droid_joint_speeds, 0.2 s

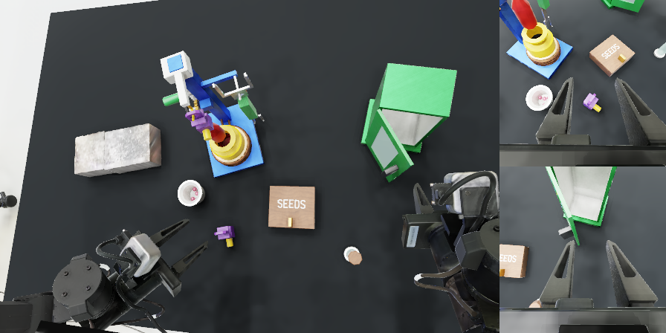R joints -3 62 -47 -1 6 -3, 361 -329 199, 76 6 -65, 8 -100 0, 34. L joints -65 85 -35 -37 28 11, 277 35 170, 63 -57 -53, -67 -74 0, 44. Camera 302 -190 703, 17 24 -96, 5 -97 -23

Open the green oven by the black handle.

[-0.88, 0.42, -0.06, -0.22, 1.52, -0.88, 0.63, 0.00, 0.00, 0.00, 0.00, 0.00, 0.00, 0.51]
